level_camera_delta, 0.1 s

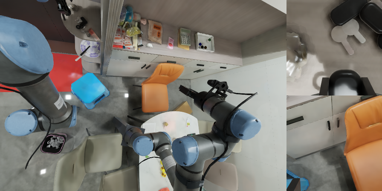R 432 460 74, 14 88 46, 96 1 -29, 88. L -202 783 577, 18 98 2, 13 0 -99, 33. Camera 878, 37 93 7, 93 -37 0

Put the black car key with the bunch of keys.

L500517500500500500467
